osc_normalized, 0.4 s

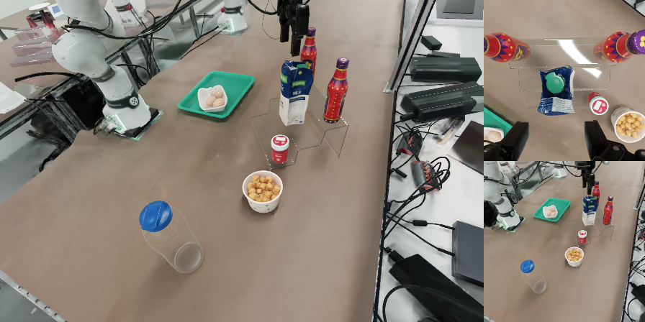R 655 101 344, -3 -1 -100, 60 -80 -1, 64. Camera 841 -538 648, -35 56 -75, 91 41 -11

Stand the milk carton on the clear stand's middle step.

done
